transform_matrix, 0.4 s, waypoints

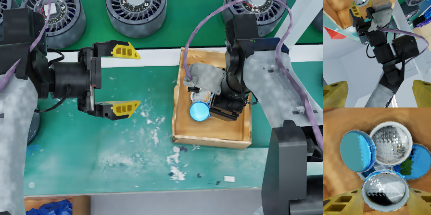R 303 -145 45, 2 9 -100, 94 -34 -1, 45. L 281 41 240, 13 -91 -40, 92 -4 39, 70. Camera 52 0 816, 30 -1 -96, -3 -100 0
right matrix: 0.341 0.940 0.022 0.303 0.935 -0.341 0.093 -0.145 0.095 -0.011 -0.995 0.045; gripper: 0.045
left matrix: 0.371 0.919 0.132 0.281 0.422 -0.040 -0.906 0.041 -0.827 0.391 -0.403 0.240; gripper: 0.070

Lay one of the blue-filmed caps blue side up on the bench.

right matrix: 0.516 0.844 0.150 0.328 0.812 -0.537 0.230 -0.126 0.275 0.003 -0.961 0.127; gripper: 0.032
left matrix: 0.376 0.919 0.117 0.285 0.415 -0.055 -0.908 0.046 -0.828 0.390 -0.402 0.244
